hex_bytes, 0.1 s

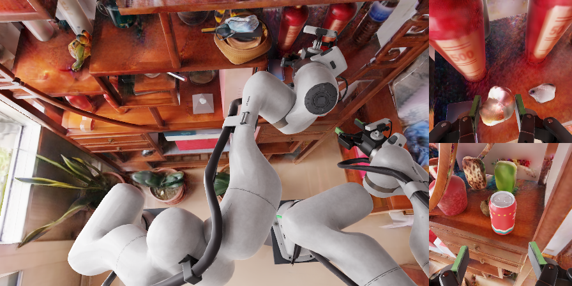R 507 983 408, -35 47 81, 92 0 40, 83. L 268 722 534, 14 62 77, 98 1 -19, 50. Camera 1122, -1 95 32, 100 1 0

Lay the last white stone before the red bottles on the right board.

8008008008008008001777CD8008467FF8007F5E17
